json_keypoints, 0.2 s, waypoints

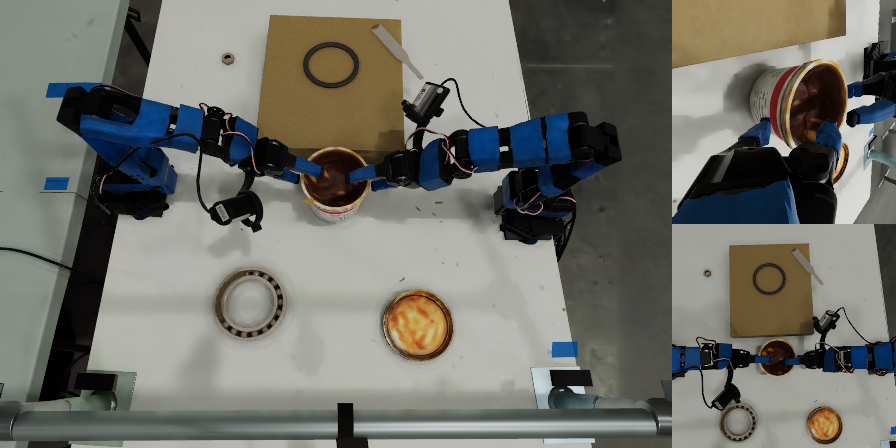R 1 -60 85, 1 67 -74, 16 -73 -66, 52. L 5 55 85, 1 -67 -75, -14 -74 66, 51. Camera -280 -16 660, 34 1 -94, 7 -100 1
{"right": {"points": [0.2, -140.3, 173.5, -4.8, -33.3, 108.5, 6.9, -86.4, 60.6]}, "left": {"points": [3.2, 135.1, 174.6, -0.3, 29.0, 108.4, 9.4, 81.5, 61.7]}}

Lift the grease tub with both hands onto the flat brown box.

{"right": {"points": [0.4, -136.1, 166.4, -3.9, -33.2, 97.2, 6.3, -79.8, 56.0]}, "left": {"points": [3.5, 127.9, 171.2, 0.4, 27.6, 98.2, 9.0, 76.1, 58.5]}}
